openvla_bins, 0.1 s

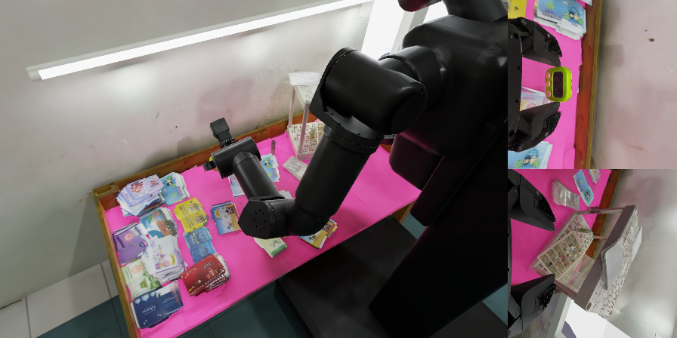R 437 -150 1095, -52 -17 84, 71 -64 30, 78. L -130 -30 1165, -33 4 94, 86 -41 32, 66. Camera 919, 0 -68 -73

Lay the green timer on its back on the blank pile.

129 127 126 137 129 123 223 139 134 124 121 131 120 169
